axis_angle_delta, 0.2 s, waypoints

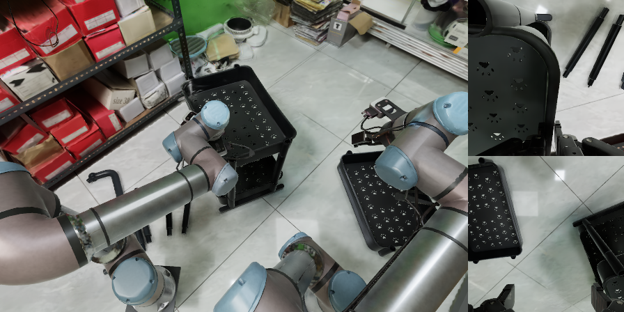R 375 -359 599, 45 1 -89, -2 100 0, 88. L 482 151 424, 37 21 -90, -48 87 0, 11. Camera -97 14 1209, 55 3 -83, 6 -100 0

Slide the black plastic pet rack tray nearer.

left position: 5.4 1.5 0.0; rotation: 0.00 0.01 -1.00 0.8; gripper: 0.0
